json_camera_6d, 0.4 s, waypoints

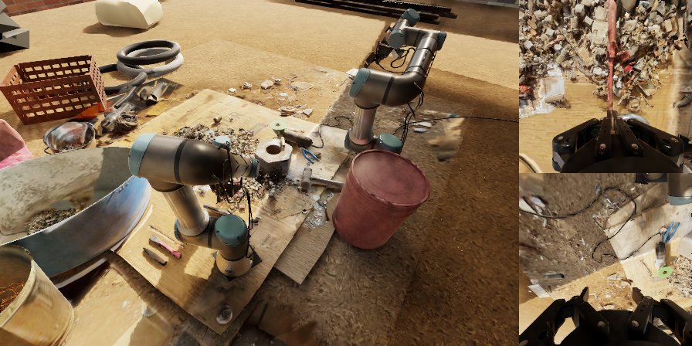R 614 -595 1539, -25 37 89, -83 39 -40, 88. L -190 125 1329, -11 83 55, 84 38 -40, 6. Camera 1042, 0 -73 -68
{"right": {"position": [0.614, -0.595, 1.539], "rotation": [0.496, 0.842, -0.212, -0.831, 0.388, -0.399], "gripper": 0.088}, "left": {"position": [-0.190, 0.125, 1.329], "rotation": [0.538, -0.420, 0.731, 0.836, 0.377, -0.399], "gripper": 0.006}}

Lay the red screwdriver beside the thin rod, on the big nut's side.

{"right": {"position": [0.614, -0.595, 1.539], "rotation": [0.496, 0.842, -0.212, -0.831, 0.388, -0.399], "gripper": 0.088}, "left": {"position": [-0.196, 0.131, 1.322], "rotation": [0.537, -0.413, 0.736, 0.836, 0.377, -0.399], "gripper": 0.000}}
